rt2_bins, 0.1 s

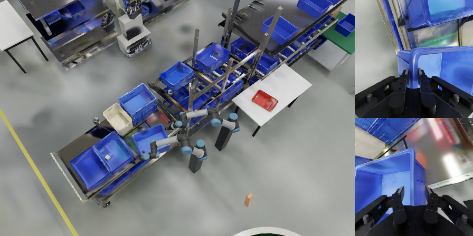R 419 504 770, 43 33 -84, -29 -84 -47, 47. L 342 938 734, 40 -10 -91, 87 -26 41, 17. Camera -705 1328 3835, 34 -30 -89, -65 -76 1

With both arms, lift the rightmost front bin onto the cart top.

0 127 128 129 128 128 128 116 128 128 128 128 128 128 254
